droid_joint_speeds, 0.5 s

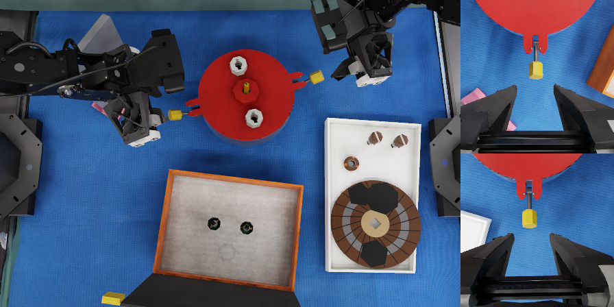R joints -39 -4 36 23 47 -71, 170 -171 122, -9 36 -93, 96 27 2, 39. L joints 14 -11 39 0 34 -2, 85 127 132, 10 -37 -93, -96 -27 0, 40. Camera -141 -7 792, 21 2 -98, 1 -100 -2

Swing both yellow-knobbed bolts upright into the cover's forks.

[0.00, 0.00, 0.00, 0.00, 0.00, -0.01, 0.41, 0.00, 0.01, 0.00, 0.00, -0.01, 0.00, 0.42]
